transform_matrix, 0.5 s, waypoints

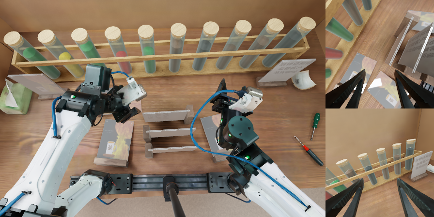R 298 -202 263, 97 -23 -9, -24 -94 -22, 71. L 272 127 184, 27 -45 -85, -87 -49 -1, 60. Camera 62 27 786, 31 -1 -95, -2 -100 0
right matrix: 0.037 -0.245 0.969 0.298 -0.236 -0.944 -0.229 -0.202 0.971 -0.221 -0.093 0.263; gripper: 0.071
left matrix: 0.413 -0.871 0.267 0.272 -0.743 -0.491 -0.455 0.127 0.527 -0.011 -0.850 0.184; gripper: 0.060

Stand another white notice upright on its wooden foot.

right matrix: 0.082 -0.188 0.979 0.303 -0.202 -0.965 -0.169 -0.180 0.976 -0.183 -0.117 0.247; gripper: 0.072
left matrix: 0.111 -0.992 0.066 0.255 -0.819 -0.129 -0.560 0.057 0.564 0.008 -0.826 0.179
